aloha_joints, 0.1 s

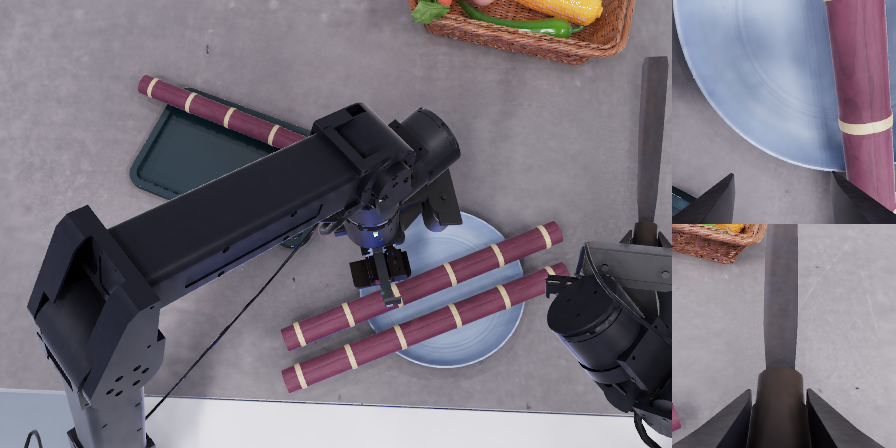R joints 52 49 33 -38 56 34, 235 -234 174, 84 -25 -48, -16 -96 24, 26. L joints -49 111 87 -65 -1 29, 250 38 88, 0 0 -100, -97 -24 0, 44. Camera -13 11 852, 36 9 -93, 5 -100 -7
[-0.850, 1.929, 1.516, -1.142, -0.017, 0.506, 0.50, 0.903, 0.855, 0.575, -0.663, 0.977, 0.601, 0.29]

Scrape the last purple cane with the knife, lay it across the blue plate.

[-0.753, 1.929, 1.523, -1.147, -0.015, 0.717, 0.50, 1.039, 0.943, 0.632, -0.819, 1.069, 0.803, 0.00]
